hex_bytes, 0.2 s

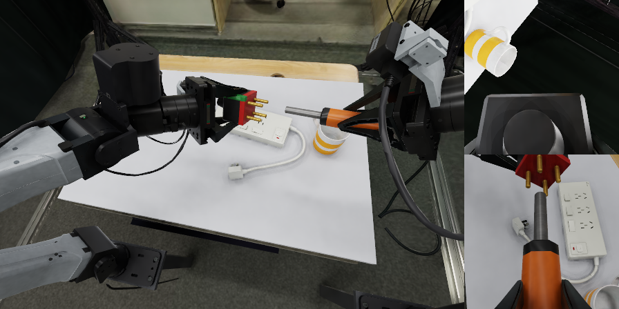R 143 271 181, -68 65 33, 43 -1 90, 24. L -19 331 261, 84 38 37, 13 -82 56, 52. Camera 551, -8 90 44, 100 9 0

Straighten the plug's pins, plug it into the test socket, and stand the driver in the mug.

78C85879C7E8730756FFF9327C771E8828A98D5E52
